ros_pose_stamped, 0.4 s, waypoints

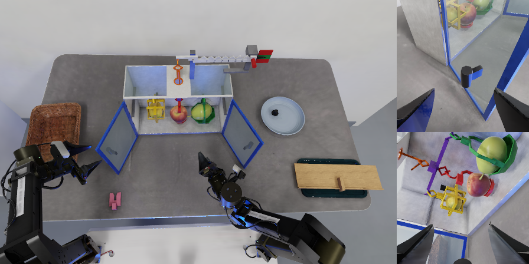R 295 -87 158, 90 42 -16, 3 -40 -92, 60. L 305 291 174, 53 -67 -51, -78 -63 2, 64. Camera 7 -18 1002, 42 -6 -91, -3 -100 5
right_pose: {position: {x: 0.2945, y: -0.0874, z: 0.1576}, orientation: {x: -0.707, y: 0.278, z: -0.447, w: 0.472}}
right_gripper: {position: 0.0597}
left_pose: {position: {x: 0.3054, y: 0.2909, z: 0.1742}, orientation: {x: 0.786, y: -0.369, z: 0.443, w: 0.221}}
left_gripper: {position: 0.0640}

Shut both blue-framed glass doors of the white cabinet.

right_pose: {position: {x: 0.2482, y: -0.2129, z: 0.1568}, orientation: {x: -0.834, y: 0.112, z: -0.439, w: 0.314}}
right_gripper: {position: 0.0410}
left_pose: {position: {x: 0.3054, y: 0.2909, z: 0.1741}, orientation: {x: 0.787, y: -0.369, z: 0.443, w: 0.221}}
left_gripper: {position: 0.0644}
